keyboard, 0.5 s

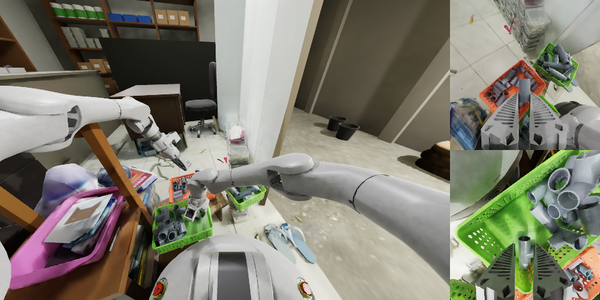R -156 702 423, -16 97 19, -94 -21 27, 50. L -241 502 589, 35 92 18, 87 -24 -44, 28. Base. Camera 759, 0 54 84, 100 0 0

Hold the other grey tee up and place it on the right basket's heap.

R> a2 f11 w2 L> x28
